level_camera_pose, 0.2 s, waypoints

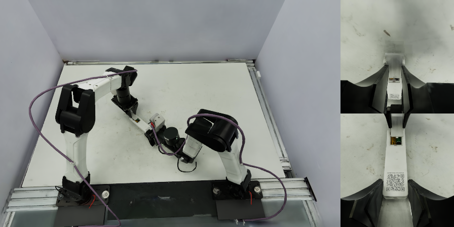R -92 849 463, -71 24 66, 68 0 74, 36. L -187 831 552, -8 99 7, 67 0 74, 23. Camera 867, 0 83 55, 100 -1 0
R477712366429524566568500574036 L453708388492599507567500574023

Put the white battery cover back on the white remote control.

R477712366428523566568500574000 L453709388493600506567500574015
